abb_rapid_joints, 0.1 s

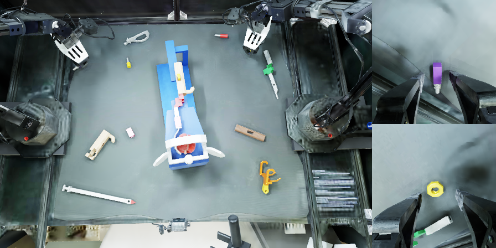R joints -58 14 26 0 49 -28, 297 -278 20, 1 0 -100, 88 -48 1, 46. L joints 65 1 44 2 43 20, 250 359 18, 3 -1 -100, -73 -68 -1, 35. Camera -198 -18 812, 25 -1 -97, -2 -100 1
T_ROB_R: MoveAbsJ [-57.9,13.9,26.3,0.4,48.9,-28.4], vmax, fine, tool0;
T_ROB_R: g_MoveTo 46.3;
T_ROB_L: MoveAbsJ [64.8,1.3,44.2,1.8,42.6,19.7], vmax, fine, tool0;
T_ROB_L: g_MoveTo 34.6;

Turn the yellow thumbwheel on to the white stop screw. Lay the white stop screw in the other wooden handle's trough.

T_ROB_R: MoveAbsJ [-57.2,15.5,26.9,0.2,47.3,-27.8], vmax, fine, tool0;
T_ROB_R: g_MoveTo 45.8;
T_ROB_L: MoveAbsJ [64.5,2.5,44.2,1.8,42.3,19.7], vmax, fine, tool0;
T_ROB_L: g_MoveTo 34.2;
